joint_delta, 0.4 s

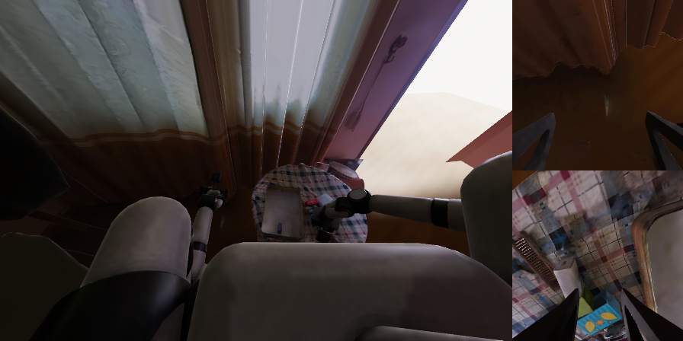R joints -32 65 -69 -106 -55 -19 -50, 334 -222 82, -4 3 -100, 44 90 1, 41. L joints 17 16 2 -109 -4 42 -3, 529 283 78, 71 14 -69, -3 -97 -22, 89. Torso joints 508. Base. Camera 65 61 722, 70 0 -72, 0 -100 0

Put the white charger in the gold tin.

R493510499514436442540500 L500500500500500500500501 B500500500
